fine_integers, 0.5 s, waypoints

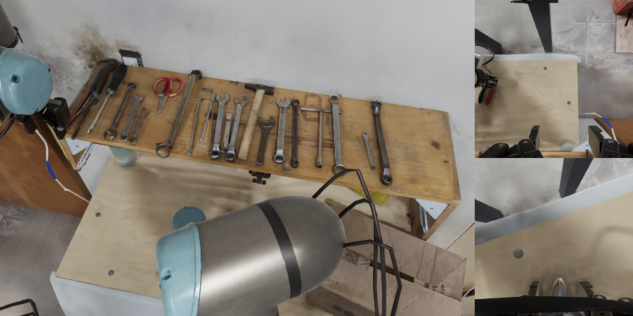R 354 75 16, 0 -1 -100, 32 95 -1, 49. L 419 380 480, 1 0 -100, 0 100 0, 60. Camera -7 -104 1085, 58 12 -80, 21 -98 0
35391,7528,1612,-5096,-30976,102,4856,41907,37976,47961,-18,31361,35,5971

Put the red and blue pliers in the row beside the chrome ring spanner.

35510,7556,1480,-4976,-31082,67,1,41899,37973,47979,-121,31427,33,5966
